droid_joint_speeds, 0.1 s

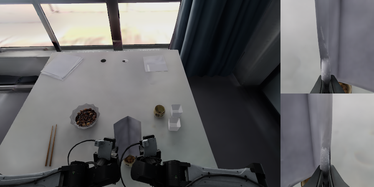R joints 81 51 43 -44 46 55, 152 -77 194, 77 32 -55, 26 -95 -17, 8. L joints -83 62 48 -40 -47 -57, 152 39 193, 78 -31 -55, -27 -95 16, 8. Camera -71 -62 857, 63 -2 -78, -4 -100 0

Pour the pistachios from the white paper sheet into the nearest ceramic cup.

[-0.04, -0.02, -0.01, 0.03, -0.05, -0.05, 1.00, -0.01, 0.01, 0.01, 0.00, -0.01, -0.01, 1.00]
